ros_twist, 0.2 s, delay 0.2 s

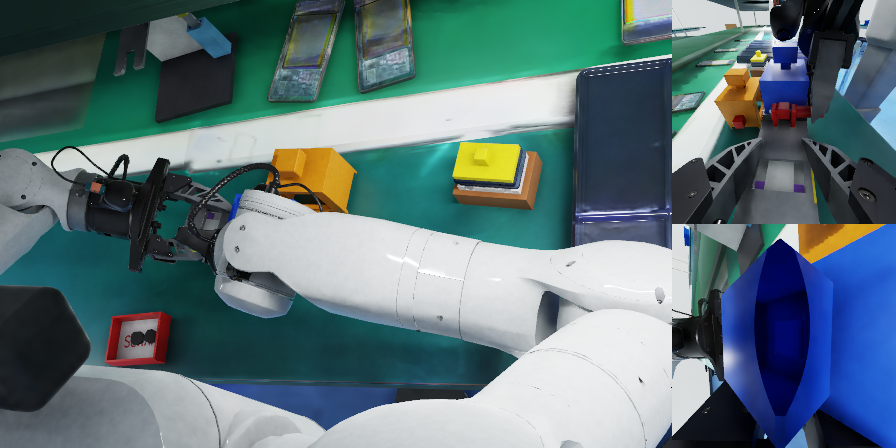R 266 236 70, 22 69 -69, -10 -69 -71, 15. L 314 274 54, -2 -86 -52, -100 4 -3, 46. Camera 19 -339 817, 32 48 -82, 17 -88 -45

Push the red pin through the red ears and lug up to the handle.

right_twist: {linear: {x: -0.015, y: 0.005, z: -0.003}, angular: {x: 0.00, y: -0.01, z: -0.03}}
right_gripper: {position: 0.028}
left_twist: {linear: {x: 0.000, y: 0.000, z: 0.000}, angular: {x: -0.01, y: -0.01, z: 0.02}}
left_gripper: {position: 0.046}
